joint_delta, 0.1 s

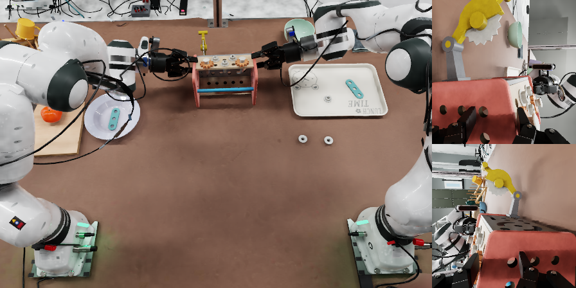R joints 4 42 12 -98 83 117 -48, 622 -142 135, 0 95 -30, 3 -30 -95, 56. L joints -33 40 15 -104 -109 114 51, 613 100 128, 14 -95 -29, 3 -29 96, 56. Camera -188 -2 1049, 44 2 -90, -1 -100 -2

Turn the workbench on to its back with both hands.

R510537514546494472520499 L499522485536499479485499
